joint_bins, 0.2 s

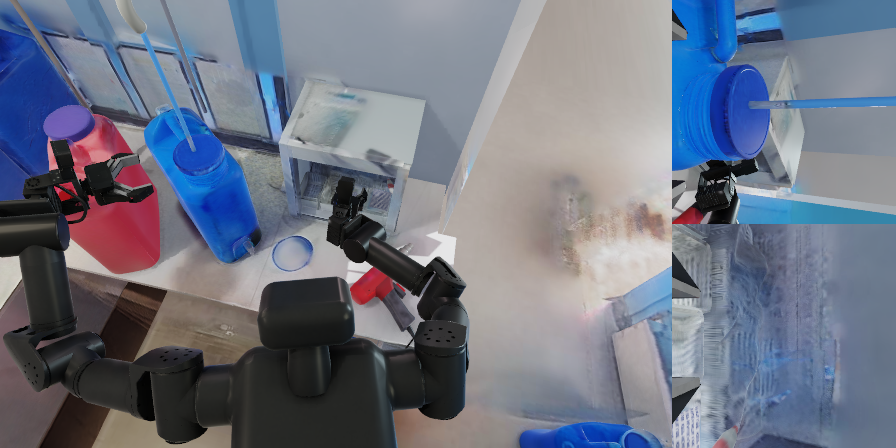R joints -44 -23 61 -81 -67 6 -67, 648 -147 115, 88 -31 -36, -33 -94 0, 60. L joints -37 62 4 -93 46 44 -73, 499 361 445, 44 -87 -22, -89 -45 -1, 95. Camera -125 -37 1185, 52 -4 -85, -8 -100 0

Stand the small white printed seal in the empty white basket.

128 129 128 133 129 126 131 141 128 128 128 128 128 128 128 228
